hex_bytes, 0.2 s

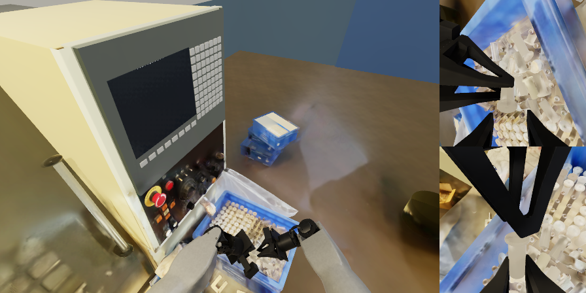R 131 851 366, -80 60 -9, -6 7 100, 14. L 92 821 364, 58 79 20, -69 60 -40, 31. Base. Camera 1049, -2 65 76, 100 3 0

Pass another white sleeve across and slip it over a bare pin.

800800800800800800E787F78058328097E580DA5F800800800
